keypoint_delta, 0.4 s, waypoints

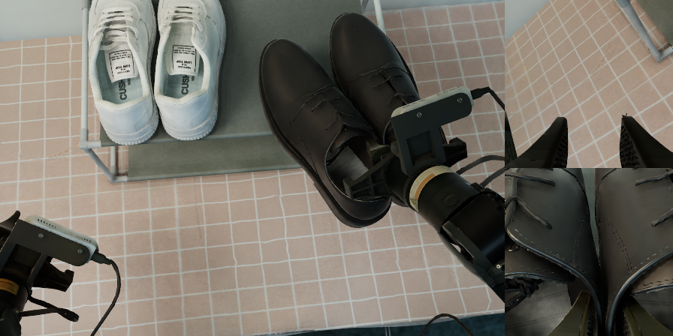R 160 647 226, -22 74 64, 94 -2 35, 13. L -296 702 133, -15 67 72, 80 51 -31, 28. Camera 956, 0 96 29, 100 0 0

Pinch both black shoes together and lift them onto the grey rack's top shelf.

R422510613558486532537487510 L499501501497499500504504498
